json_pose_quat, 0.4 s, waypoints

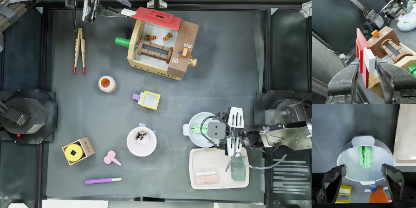R -44 -207 77, 4 42 -91, -100 9 0, 64. L 304 87 247, -39 -92 -9, -73 37 -58, 22. Camera -8 -1 910, 6 0 -100, 1 -100 0
{"right": {"position": [-0.044, -0.207, 0.077], "rotation": [0.160, -0.660, 0.720, 0.146], "gripper": 0.064}, "left": {"position": [0.304, 0.087, 0.247], "rotation": [0.423, 0.202, -0.710, 0.526], "gripper": 0.022}}

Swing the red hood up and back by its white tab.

{"right": {"position": [-0.047, -0.206, 0.077], "rotation": [0.160, -0.660, 0.719, 0.151]}, "left": {"position": [0.332, 0.079, 0.259], "rotation": [0.518, 0.298, -0.658, 0.459], "gripper": 0.021}}
